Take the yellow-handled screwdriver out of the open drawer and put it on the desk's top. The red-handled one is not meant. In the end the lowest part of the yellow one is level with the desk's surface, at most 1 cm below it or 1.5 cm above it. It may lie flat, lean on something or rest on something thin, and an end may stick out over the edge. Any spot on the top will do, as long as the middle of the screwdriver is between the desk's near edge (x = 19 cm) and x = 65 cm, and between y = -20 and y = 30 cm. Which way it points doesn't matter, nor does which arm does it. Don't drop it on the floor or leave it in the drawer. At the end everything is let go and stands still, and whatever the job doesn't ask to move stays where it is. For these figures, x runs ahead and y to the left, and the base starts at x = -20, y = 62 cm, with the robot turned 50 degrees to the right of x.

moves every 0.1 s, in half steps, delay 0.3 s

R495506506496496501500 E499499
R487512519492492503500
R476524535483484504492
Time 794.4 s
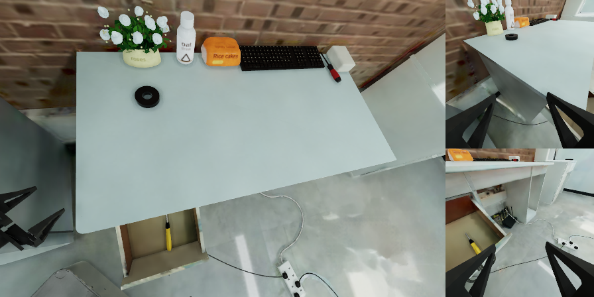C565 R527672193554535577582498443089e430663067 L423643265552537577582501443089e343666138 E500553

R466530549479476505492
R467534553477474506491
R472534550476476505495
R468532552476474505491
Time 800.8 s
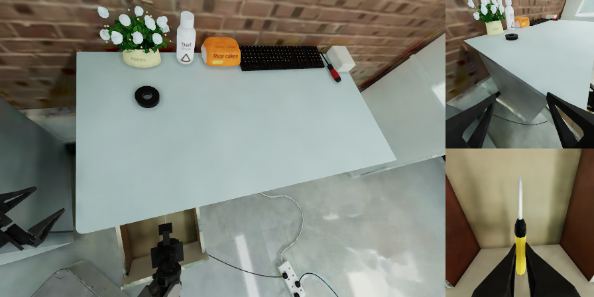C565 R496703235489592538598504519015e450666120 L423643265552537577582502443089e342660136 E500553

R479496505
R490500500
R494500499
R496500501
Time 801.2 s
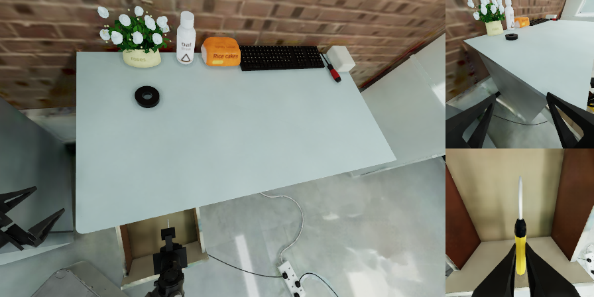C565 R497699233491592538598502519015e450666119 L423643265552537577582502443089e342660136 E500553

hold
hold
hold
hold
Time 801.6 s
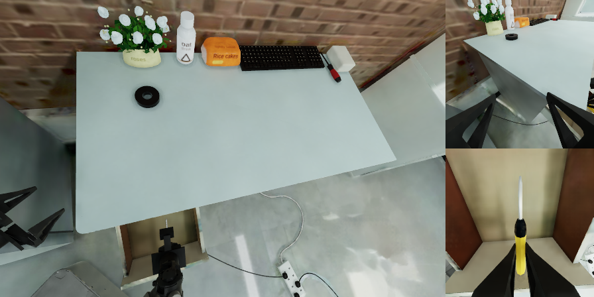C565 R497700233490592538598503519015e450666118 L423643265552537577582502443089e342660136 E500553

R500492497499494496490
R499484496499490491490
R503470493497480485490e515498497
R512458489496472481490e525498497
R510452493496470478490
R509448496497468475490
R515446494497470475490
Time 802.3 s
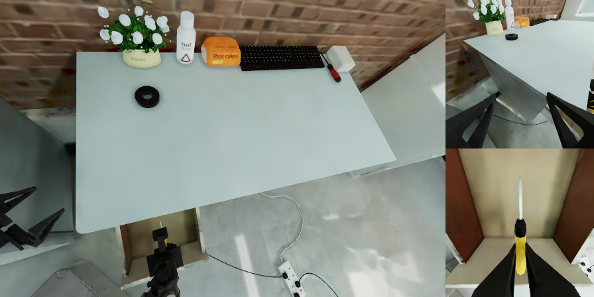C565 R495696231492594534595497532015e453666117 L423643265552537577582502443089e342660136 E500553

R519448492495470476490e540496498
R517444493495470476490e537494503
R512440496496470478490
R503428500498466480490
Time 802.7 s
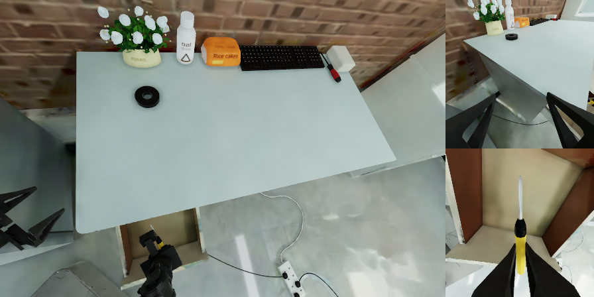C565 R495688229498596529583485554016e461666116 L423643265552537577582502443089e342660136 E500553

R512420499498468480490
R518400502499470481490
R512382506498470484490e831366499
R511362505494466485490e874310517
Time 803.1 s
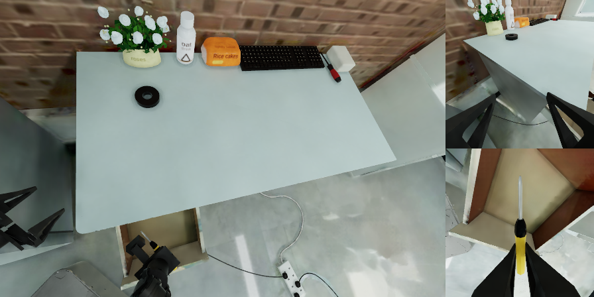C565 R494676228503596526566478572016e472664116 L423643265552537577582502443089e342660136 E500553

R522332496490460480490e882262539
R527350490490466483490e835274535
R523336501484462482490e824238568
R526360491484470484490e783254558
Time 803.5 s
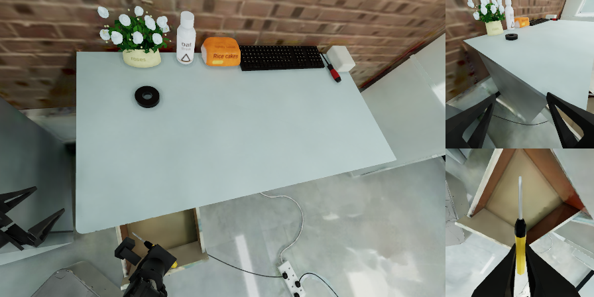C565 R491663232503596529555474580016e495656119 L423643265552537577582502443089e342660136 E500553

R522342504480466482490e767228584
R527360500481472484490e736244575
R524368523478474486490e706244599
R516376543475476489490e677246620
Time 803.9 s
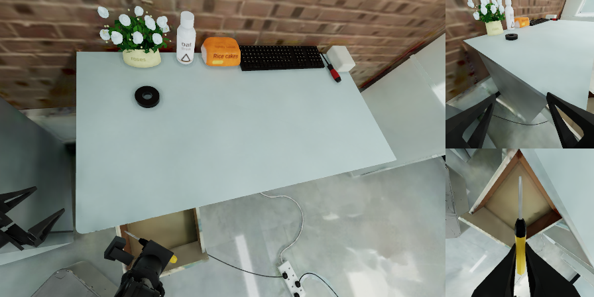C565 R489653235502596529545473585016e514645125 L423643265552537577582502443089e342660136 E500553

R511382566473480490490e646250639
R516396560473484490490e628264624
R513410579474488491490e601278637
R507422599473492493490e573290650
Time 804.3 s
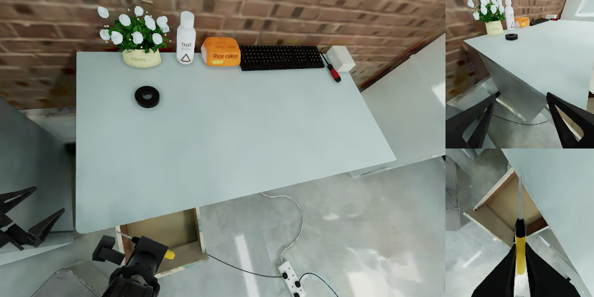C565 R486646238501596526537475589016e525633131 L423643265552537577582502443089e342660136 E500553

R502432616472496495490e545304659
R505438607477498495490e537320641
R495446620478500496490e512334647
R487452630479500498490e491348652
